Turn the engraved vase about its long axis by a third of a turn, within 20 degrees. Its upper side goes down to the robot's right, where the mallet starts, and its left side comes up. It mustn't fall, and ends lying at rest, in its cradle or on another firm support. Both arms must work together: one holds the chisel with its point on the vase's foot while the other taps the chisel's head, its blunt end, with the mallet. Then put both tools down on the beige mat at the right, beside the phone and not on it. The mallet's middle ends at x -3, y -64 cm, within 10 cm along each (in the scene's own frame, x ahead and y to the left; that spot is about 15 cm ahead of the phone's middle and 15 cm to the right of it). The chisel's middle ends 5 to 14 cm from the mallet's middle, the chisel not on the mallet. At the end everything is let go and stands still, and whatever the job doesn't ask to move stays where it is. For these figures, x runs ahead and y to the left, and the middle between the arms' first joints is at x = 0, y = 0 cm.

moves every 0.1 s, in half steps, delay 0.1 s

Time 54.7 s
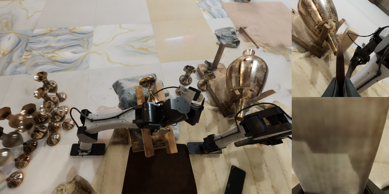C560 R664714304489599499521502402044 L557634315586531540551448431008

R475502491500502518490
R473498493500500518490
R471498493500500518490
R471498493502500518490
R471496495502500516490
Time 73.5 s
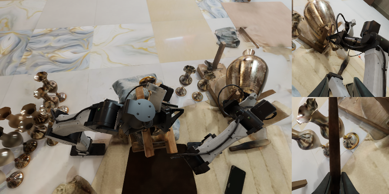C560 R605666338503560580572554456011 L529613302586530541551448431026

R584556448457528495491 L504502500
R580554440455528495491 L504502500
R577548433453526497491 L504502500
R574544429453524497491 L504502500
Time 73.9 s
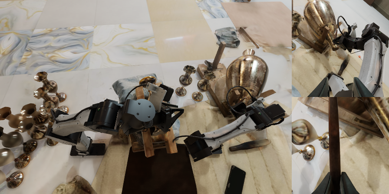C560 R617674333511572568563548439011 L529613302586530541551448431026

R572542427455522497491 L504502500
R570542425458520499491
R566542424460520499491 L504502500
R565542422460520499491
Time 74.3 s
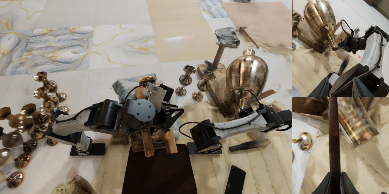C560 R627680325515582556553541426011 L529613302586530541551448431026

R565544422462518498491
R565544422463518496491 L504502500
R565546422463520496491
R563552420466520498491
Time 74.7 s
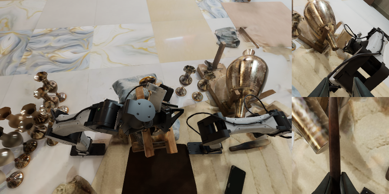C560 R636686316517588545544534417011 L529613302586530541551448431026

R559558419466520500491
R557562417466522502491
R555562419468520500491
R555562417468522500491
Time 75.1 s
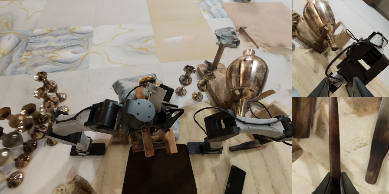C560 R646695307520591535534527410011 L529612302586530540550448431026

R550564416468522498491
R550564416468524498491 L502504500
R546564414470524498491 L502504500
R544564412470526500491 L502504500
